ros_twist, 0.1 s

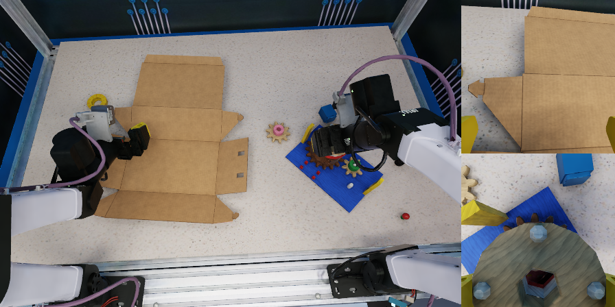R 304 -260 85, 40 6 -91, 14 -99 0, 80. L 378 262 82, 90 -23 -37, -19 -97 14, 93. Camera -1 6 696, 42 -1 -91, -5 -100 -1

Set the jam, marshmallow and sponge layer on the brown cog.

right_twist: {linear: {x: 0.004, y: -0.001, z: 0.005}, angular: {x: 0.00, y: 0.00, z: 0.00}}
right_gripper: {position: 0.073}
left_twist: {linear: {x: 0.000, y: 0.000, z: 0.000}, angular: {x: 0.00, y: 0.00, z: 0.00}}
left_gripper: {position: 0.093}
